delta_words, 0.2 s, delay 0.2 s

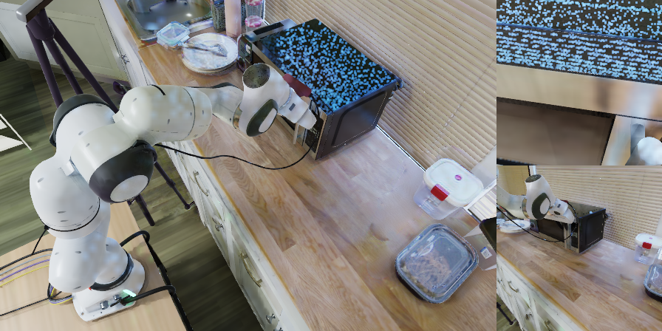R 164 803 764, 43 82 39, 67 0 -74, 30. Camera 983, 0 82 57, 100 0 0

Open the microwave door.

R down 1 tipaway 0 close 29
